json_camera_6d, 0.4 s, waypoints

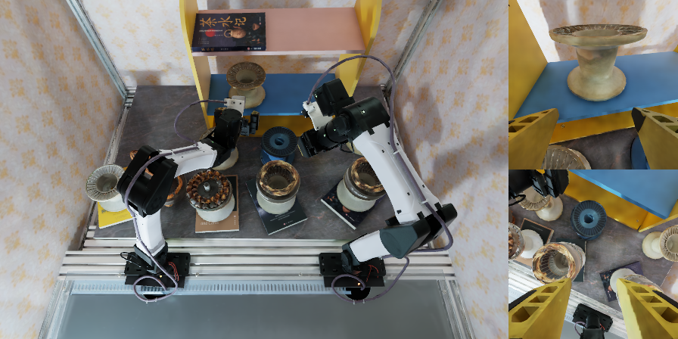R 172 -70 799, -15 14 98, 90 -38 19, 56. L -51 -199 1000, 18 -67 72, 98 15 -10, 92. Camera 949, -1 -48 -87
{"right": {"position": [0.172, -0.070, 0.799], "rotation": [-0.400, -0.914, 0.067, 0.904, -0.382, 0.192], "gripper": 0.056}, "left": {"position": [-0.051, -0.199, 1.000], "rotation": [0.037, -0.730, -0.683, 0.984, 0.146, -0.103], "gripper": 0.092}}

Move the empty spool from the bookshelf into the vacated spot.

{"right": {"position": [0.172, -0.070, 0.798], "rotation": [-0.399, -0.914, 0.067, 0.905, -0.381, 0.192], "gripper": 0.056}, "left": {"position": [-0.045, -0.211, 0.997], "rotation": [0.040, -0.697, -0.716, 0.982, 0.159, -0.100], "gripper": 0.093}}
